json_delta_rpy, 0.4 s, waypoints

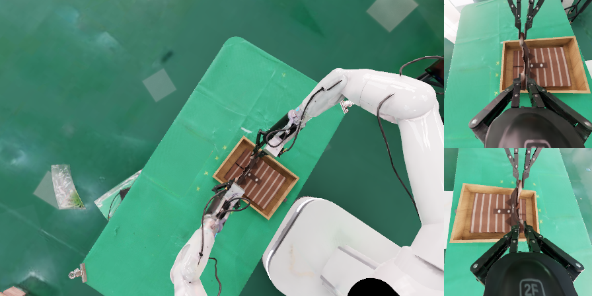R 388 -204 104, 18 63 -75, 98 -7 17, 12. L 397 -71 101, 2 -65 -76, -99 7 -9, 11. Camera 443 -52 1244, 6 -9 -99, -83 -55 0

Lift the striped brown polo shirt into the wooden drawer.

{"right": {"position": {"x": -0.3, "y": -0.5, "z": -0.7}, "rotation": {"roll": 0.1, "pitch": 0.1, "yaw": -0.1}, "grip": 0.00}, "left": {"position": {"x": -1.2, "y": -2.0, "z": 0.9}, "rotation": {"roll": -0.1, "pitch": 0.2, "yaw": -0.1}, "grip": 0.00}}
